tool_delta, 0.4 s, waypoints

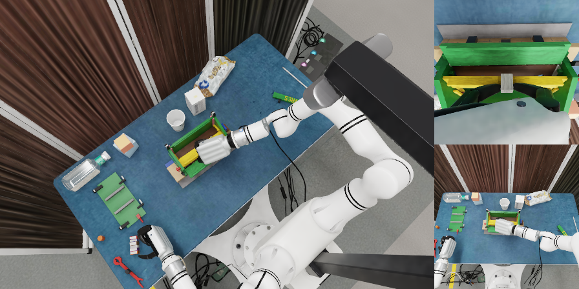R -45 1060 347, -28 90 33, -79 -2 -62, 17, tips -9 80 127, -8 121 133, -15 88 81, -33 87 76, -52 92 73. L -271 1104 20, -86 50 -12, -13 0 99, 73, tips -7 53 139, -7 143 147, 6 89 89, 23 90 84, 42 97 82. Camera 1201, 0 94 33, 100 0 0

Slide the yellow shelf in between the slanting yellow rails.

R494500500500501500483t500500500i500500500 L500500500500500500507t500501500i500499500m500500500l500500500
